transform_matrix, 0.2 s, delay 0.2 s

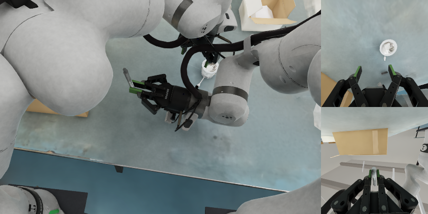R 380 61 157, 13 99 4, -99 13 0, 15. L 552 -127 105, 1 -1 -100, -46 -89 1, 83. Camera 0 0 850, 42 -3 -91, 10 -99 8
right matrix: 0.004 -0.992 0.129 0.380 0.037 0.129 0.991 0.061 -0.999 0.001 0.037 0.157; gripper: 0.015
left matrix: 0.889 -0.458 0.011 0.552 -0.458 -0.889 -0.015 -0.127 0.017 0.008 -1.000 0.105; gripper: 0.083

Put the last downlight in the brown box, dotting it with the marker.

right matrix: 0.004 -0.992 0.129 0.379 0.037 0.129 0.991 0.061 -0.999 0.001 0.037 0.157; gripper: 0.000
left matrix: 0.823 -0.568 -0.004 0.563 -0.568 -0.823 0.006 -0.172 -0.007 -0.002 -1.000 0.095
